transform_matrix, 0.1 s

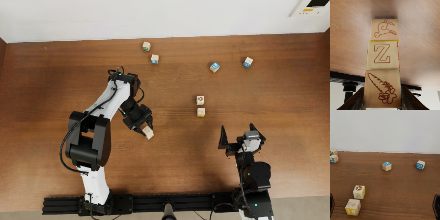R 244 -232 182, 99 5 -11, 5 -100 0, 100. L 267 89 88, -48 -40 -78, 64 -76 0, 37. Camera 57 22 929, 33 -1 -94, -3 -100 0
right matrix: 0.113 0.054 0.992 0.244 0.009 -0.999 0.053 -0.232 0.994 0.003 -0.113 0.182; gripper: 0.100
left matrix: 0.598 0.644 -0.477 0.267 0.505 -0.765 -0.401 0.089 -0.623 -0.001 -0.783 0.088; gripper: 0.037

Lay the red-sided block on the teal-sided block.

right matrix: 0.115 0.037 0.993 0.252 0.005 -0.999 0.037 -0.231 0.993 0.000 -0.115 0.185
left matrix: 0.612 0.639 -0.466 0.268 0.505 -0.769 -0.391 0.092 -0.608 0.004 -0.794 0.098; gripper: 0.066
